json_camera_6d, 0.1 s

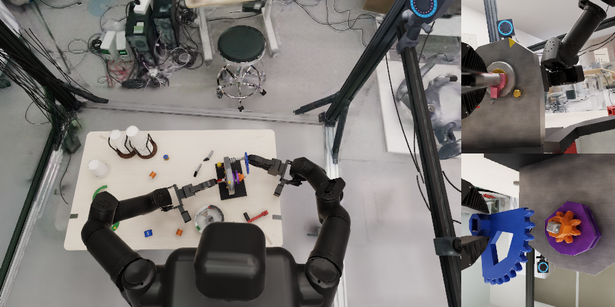R 91 26 1284, -94 -32 14, -1 -37 -93, 26. L -74 130 1242, 93 -35 10, -3 20 98, 16. Camera 1288, -1 -38 -93
{"right": {"position": [0.091, 0.026, 1.284], "rotation": [-0.348, 0.871, -0.347, -0.010, -0.374, -0.927], "gripper": 0.026}, "left": {"position": [-0.074, 0.130, 1.242], "rotation": [0.361, 0.917, -0.171, -0.031, 0.195, 0.980], "gripper": 0.016}}

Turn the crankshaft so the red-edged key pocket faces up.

{"right": {"position": [0.090, 0.026, 1.284], "rotation": [-0.350, 0.870, -0.348, -0.009, -0.375, -0.927], "gripper": 0.000}, "left": {"position": [-0.074, 0.130, 1.242], "rotation": [0.361, 0.917, -0.171, -0.031, 0.195, 0.980], "gripper": 0.000}}
